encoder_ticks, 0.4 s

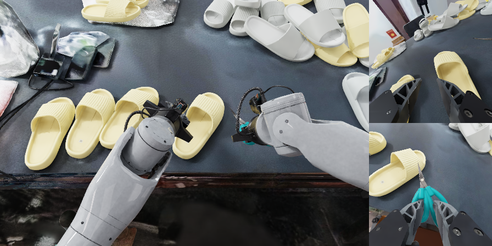R joints -48 -16 40 -115 119 43 -60, 455 -338 110, 51 -14 -85, -6 -99 12, 22. L joints 47 -93 -41 -71 2 46 -10, 594 -167 107, 70 -46 -54, -70 -59 -41, 33. Camera 87 -29 756, 57 -18 -80, -30 -95 0
1498,1871,2507,738,3404,2540,1362,22,2584,987,1581,1245,2075,2568,1933,33

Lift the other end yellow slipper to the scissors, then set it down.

1498,1871,2507,738,3404,2540,1362,0,2575,1085,1559,1212,2059,2513,1871,34
